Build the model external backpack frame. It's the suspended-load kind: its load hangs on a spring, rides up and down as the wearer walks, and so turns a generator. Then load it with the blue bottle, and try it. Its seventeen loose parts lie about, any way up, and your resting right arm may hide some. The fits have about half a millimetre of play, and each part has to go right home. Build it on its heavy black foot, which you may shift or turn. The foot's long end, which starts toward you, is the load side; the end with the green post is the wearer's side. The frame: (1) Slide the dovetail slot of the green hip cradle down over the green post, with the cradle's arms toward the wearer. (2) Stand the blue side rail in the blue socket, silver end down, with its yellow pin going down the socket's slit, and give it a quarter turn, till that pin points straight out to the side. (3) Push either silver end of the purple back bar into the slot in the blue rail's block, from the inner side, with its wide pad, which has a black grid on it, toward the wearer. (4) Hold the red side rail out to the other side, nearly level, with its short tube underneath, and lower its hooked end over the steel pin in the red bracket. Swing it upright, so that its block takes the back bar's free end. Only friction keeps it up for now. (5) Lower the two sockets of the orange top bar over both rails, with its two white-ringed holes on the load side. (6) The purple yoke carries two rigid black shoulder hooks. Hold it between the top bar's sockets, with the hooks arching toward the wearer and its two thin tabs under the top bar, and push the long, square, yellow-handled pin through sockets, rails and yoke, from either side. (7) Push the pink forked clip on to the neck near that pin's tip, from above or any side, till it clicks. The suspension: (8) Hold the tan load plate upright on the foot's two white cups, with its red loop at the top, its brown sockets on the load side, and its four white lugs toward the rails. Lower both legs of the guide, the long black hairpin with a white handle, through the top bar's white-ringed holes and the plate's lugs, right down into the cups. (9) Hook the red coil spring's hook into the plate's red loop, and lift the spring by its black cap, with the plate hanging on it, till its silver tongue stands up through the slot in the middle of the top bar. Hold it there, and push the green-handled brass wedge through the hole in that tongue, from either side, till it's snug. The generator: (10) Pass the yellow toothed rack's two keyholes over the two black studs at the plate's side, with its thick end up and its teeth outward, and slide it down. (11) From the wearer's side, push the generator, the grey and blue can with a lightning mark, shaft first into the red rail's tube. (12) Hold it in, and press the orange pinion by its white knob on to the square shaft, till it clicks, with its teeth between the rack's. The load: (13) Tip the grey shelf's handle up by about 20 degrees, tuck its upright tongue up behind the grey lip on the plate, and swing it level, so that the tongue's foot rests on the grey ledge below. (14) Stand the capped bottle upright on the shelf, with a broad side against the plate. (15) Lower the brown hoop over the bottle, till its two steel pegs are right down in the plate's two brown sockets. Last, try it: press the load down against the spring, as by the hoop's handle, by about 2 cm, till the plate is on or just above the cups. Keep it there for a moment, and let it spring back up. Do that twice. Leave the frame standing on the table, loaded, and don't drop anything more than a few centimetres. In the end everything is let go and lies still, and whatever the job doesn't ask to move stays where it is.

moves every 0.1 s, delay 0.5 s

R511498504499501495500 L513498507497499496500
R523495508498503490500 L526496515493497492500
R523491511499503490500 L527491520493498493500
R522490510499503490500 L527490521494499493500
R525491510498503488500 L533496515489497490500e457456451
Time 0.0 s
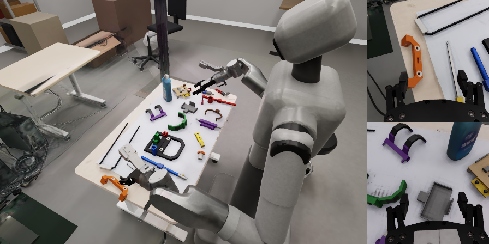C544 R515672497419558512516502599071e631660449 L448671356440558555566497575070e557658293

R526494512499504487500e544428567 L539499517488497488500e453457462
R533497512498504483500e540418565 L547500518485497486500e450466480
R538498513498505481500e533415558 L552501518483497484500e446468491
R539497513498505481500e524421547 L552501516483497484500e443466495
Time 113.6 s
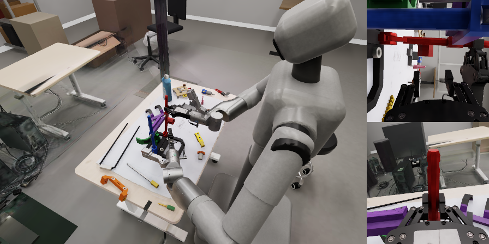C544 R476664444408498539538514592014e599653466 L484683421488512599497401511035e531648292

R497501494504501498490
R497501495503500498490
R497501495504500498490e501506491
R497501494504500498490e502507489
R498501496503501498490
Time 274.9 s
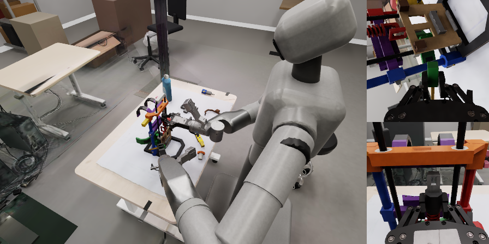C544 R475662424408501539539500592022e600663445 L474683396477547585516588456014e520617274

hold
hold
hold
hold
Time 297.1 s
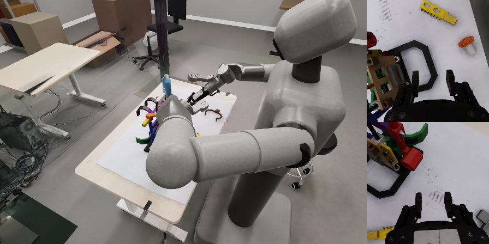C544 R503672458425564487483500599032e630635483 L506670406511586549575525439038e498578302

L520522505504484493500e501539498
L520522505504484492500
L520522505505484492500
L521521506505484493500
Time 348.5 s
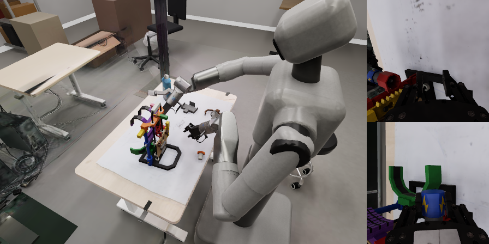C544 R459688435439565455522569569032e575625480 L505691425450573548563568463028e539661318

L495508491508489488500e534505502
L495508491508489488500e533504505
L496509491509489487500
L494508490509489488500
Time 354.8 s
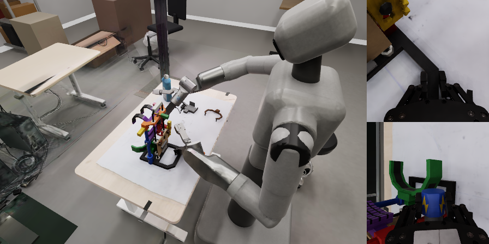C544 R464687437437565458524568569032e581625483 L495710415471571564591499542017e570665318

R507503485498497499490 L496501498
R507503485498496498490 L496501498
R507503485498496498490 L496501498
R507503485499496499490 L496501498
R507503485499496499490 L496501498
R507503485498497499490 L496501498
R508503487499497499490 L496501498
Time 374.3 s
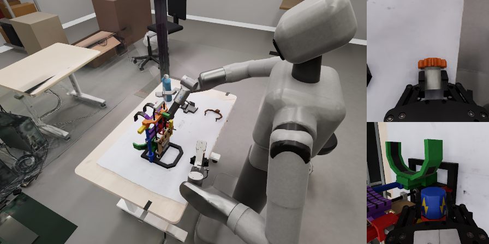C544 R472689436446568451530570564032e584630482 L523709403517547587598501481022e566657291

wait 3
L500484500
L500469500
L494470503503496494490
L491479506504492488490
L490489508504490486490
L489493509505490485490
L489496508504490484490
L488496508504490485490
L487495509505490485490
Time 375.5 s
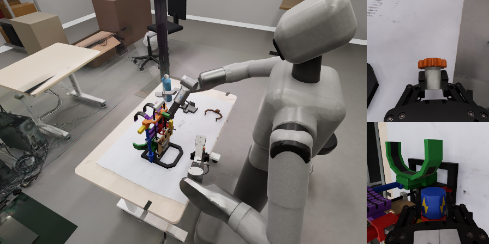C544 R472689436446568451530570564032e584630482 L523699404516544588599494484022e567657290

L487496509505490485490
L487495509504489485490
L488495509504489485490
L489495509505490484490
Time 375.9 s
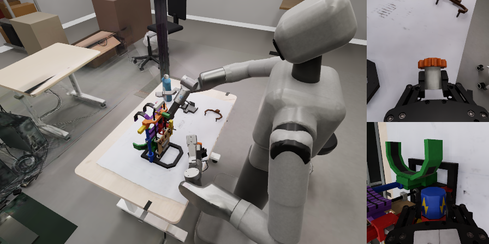C544 R472689436446568451530570564032e584630482 L519696408513535593596473497022e570659296

L489496509505490484490
L488496509505489485490
L488495508505489485490
L489496508505490484490e508501513
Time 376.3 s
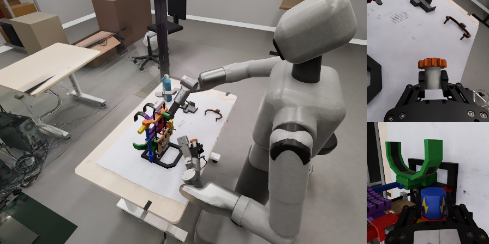C544 R472689436446568451530570564032e584630482 L515694412506527596587452508022e574662302

L488496508505490484490e506501511
L490497508504490485490
L489495509504490485490
L489495509505490484490
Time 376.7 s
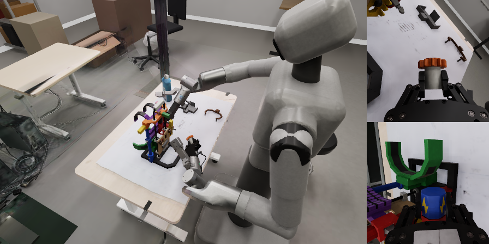C544 R472689436446568451530570564032e584630482 L511692416497520598573433516022e578663310

L488494508505489485490e506499511
L493497504503493491490e499500495
L497499504502496493490
L493498504502495491490
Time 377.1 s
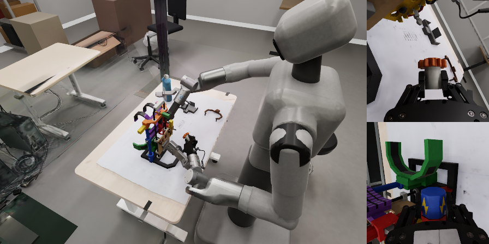C544 R472689436446568451530570564032e584630482 L507691419487516598552417520022e582663316

L493496505503494491490
L494497502502496495490e497500493
L495497502502496495490e495501488
L496500503501496494490
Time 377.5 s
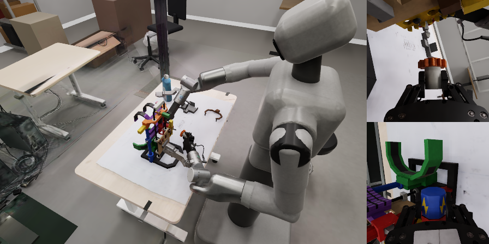C544 R472689436446568451530570564032e584630482 L503690422478514597534408521022e585663321

L495497505503495493490
L494497504503495493490e500500500
L496499501501497496490e497501494
hold
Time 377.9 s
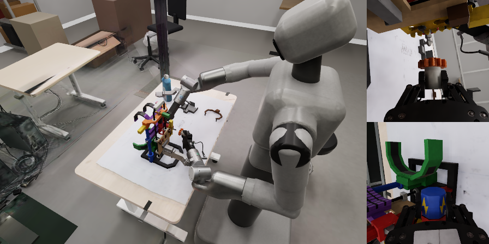C544 R472689436446568451530570564032e584630482 L501689424473513595522404519022e586663323

L499499500
L498499499
L498499499
L498499499
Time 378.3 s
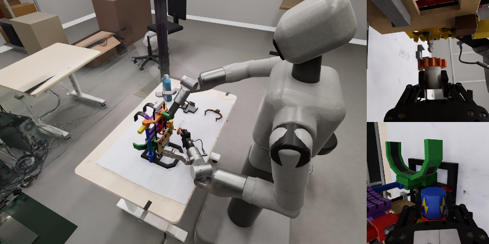C544 R472689436446568451530570564032e584630482 L499688425468513594512402518022e587663324

L498499499
L498499499
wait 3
L499500500495499503490
L499500500489499505490
L501498502487500506490e495501487
L502497503487500507490e490502484
L502498502486501508490
L502497503487501507490
L501497503488501507490e488502491
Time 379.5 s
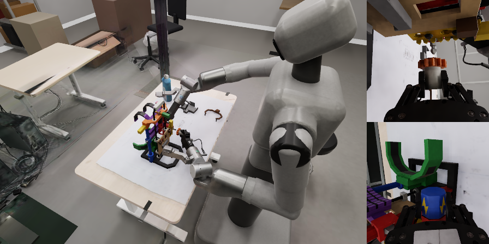C544 R472689436446568451530570564032e584630482 L498689425467518593514404524022e586663322

L501497503488500507490e484503489
L501498502486501507490
L502497504487501507490
L501496504493501504490e490502498
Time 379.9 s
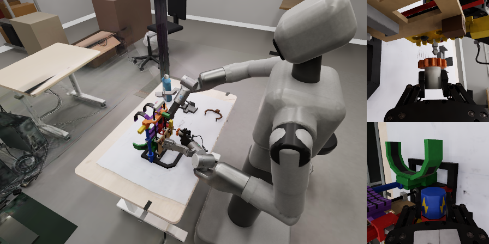C544 R472689436446568451530570564032e584630482 L498689425464534587523413544022e584663318

L503496504e493501496
hold
hold
L502501501
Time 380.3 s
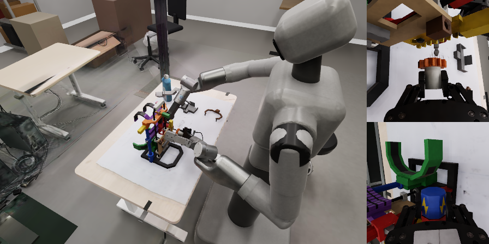C544 R472689436446568451530570564032e584630482 L497689424459547578530426560022e580664316

hold
hold
hold
hold
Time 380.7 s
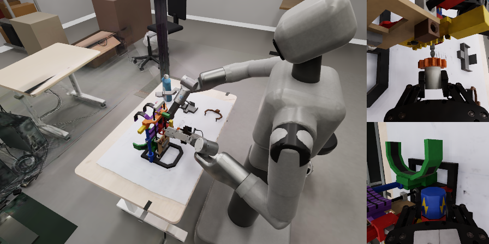C544 R472689436446568451530570564032e584630482 L498688425459549577532429562022e577664316

hold
hold
hold
Le495500494
Le495500494
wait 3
L498500501
L497500502
L496500503502500500490
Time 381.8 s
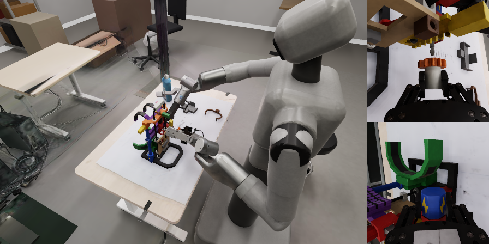C544 R472689436446568451530570564032e584630482 L498688425459549577532429562022e576664315

L496499503503500499490e488500493
L495500501504500498490e487500491
L496500501504500498490
L497501501505500498490
L497500500505500498490
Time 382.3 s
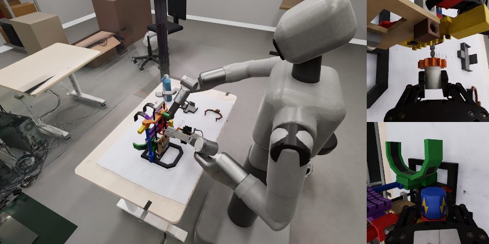C544 R472689436446568451530570564032e584630482 L497688426459549577532428562022e575665315

L498500499505500497490
L498500500505500497490e494499493
L498500500505500497490e493499493
L498500501505500498490
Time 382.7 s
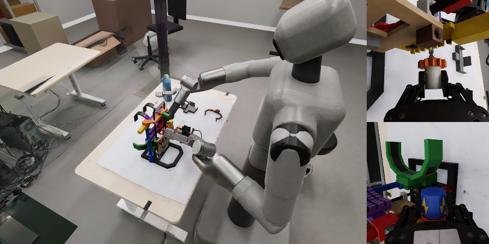C544 R472689436446568451530570564032e584630482 L496688427461545580530424557022e572665313

L498500500505500498490
L498500500505500498490
L499500500505500497490
L499500500505500497490
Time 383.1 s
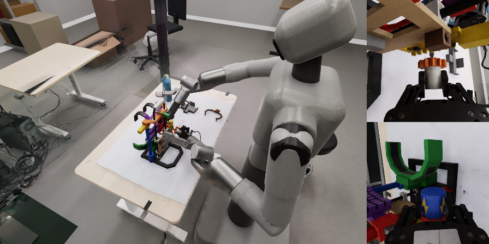C544 R472689436446568451530570564032e584630482 L495688427462540583527419551022e572664311

L499500500503500498490
hold
hold
hold
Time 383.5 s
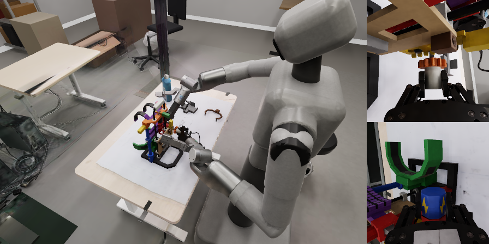C544 R472689436446568451530570564032e584630482 L495688427464535586525414545022e571664310

L498500501501500500505
L497500501
L496500502
L496500502
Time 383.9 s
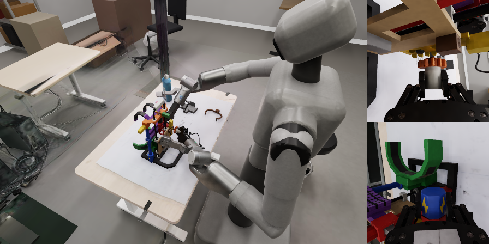C544 R472689436446568451530570564032e584630482 L495688427464533587523412542022e571664310

L496500502
L497500501
L496500502
L496500502e492500499
L496500502e492500498
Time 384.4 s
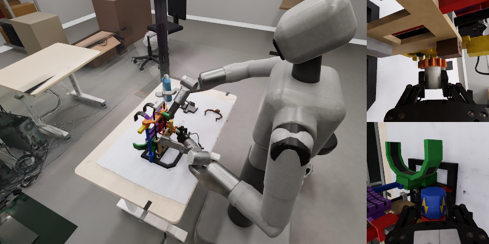C544 R472689436446568451530570564032e584630482 L494688428465532588523412542022e570664311

L497500502
L498500501
hold
hold
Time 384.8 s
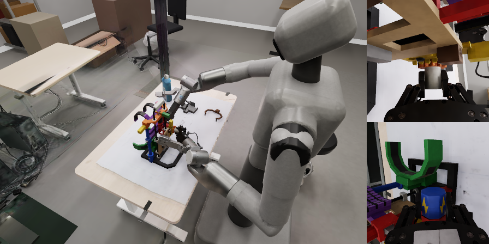C544 R472689436446568451530570564032e584630482 L492688429465532588522412541022e569665311

hold
L498500501499500501490
L497500501
L497500501
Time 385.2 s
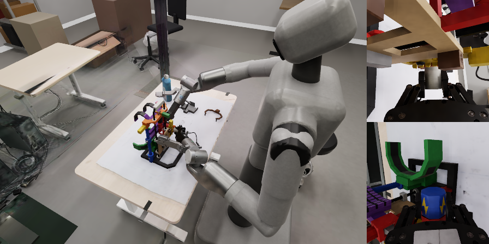C544 R472689436446568451530570565032e584630482 L492688429465532588522412541022e567665311

L497500500
L498500500
L498500500
L498499500
L497500500
L497500500
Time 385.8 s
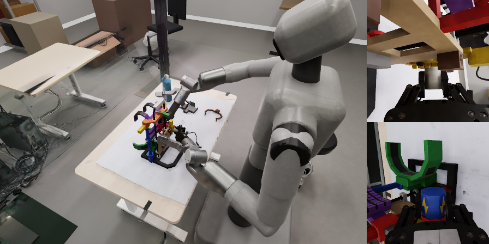C544 R472689436446568451530570565032e584630482 L491688429465533588523412542022e567665311

L498500500
L498500500
L497500500
L497500500
L498500500
L498500500
L499500499500499500508
L500500499
L501500498
L502500498
L502500499
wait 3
L501500499
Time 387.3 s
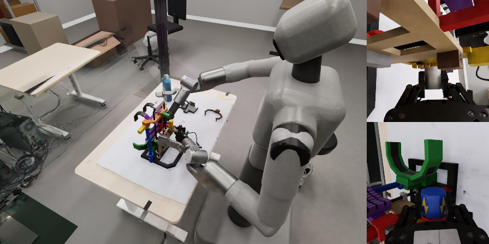C544 R472689436446568451530570565032e584630482 L492688429464533588523412542022e567665311

L503500498
L502500498
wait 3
L499500500500500500490
L498500501
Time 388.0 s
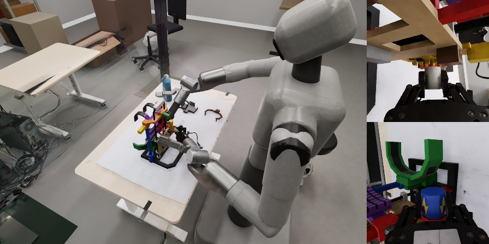C544 R472689436446568451530570564032e584630482 L492688429464533587522412542022e568664311

L497500502
L496500502
L496500502
R501500500 L496500502
L495500502
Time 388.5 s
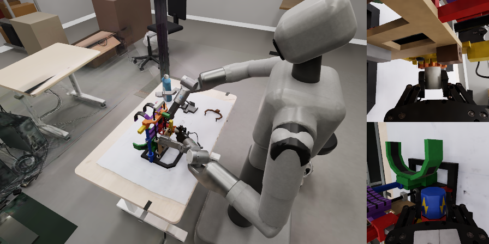C544 R472689436446568451530570564032e584630482 L493688428464533587522412542022e568664310

R502500500 L495500502
R502500499e503505498 L495500501
R502500498e503505498 L495500501
R502500498 L495500500
